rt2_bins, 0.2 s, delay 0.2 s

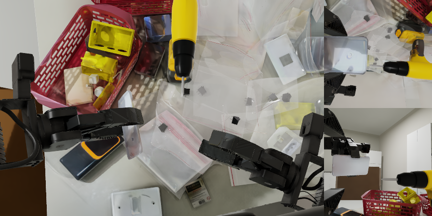R 275 -14 213, 49 87 8, 6 6 -100, 93. L 321 110 216, 14 -83 -54, 1 -54 84, 67. Camera 147 73 846, 30 -4 -95, -12 -99 0

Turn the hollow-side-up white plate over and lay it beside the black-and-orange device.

0 122 138 128 139 131 130 40 125 124 129 123 130 128 143
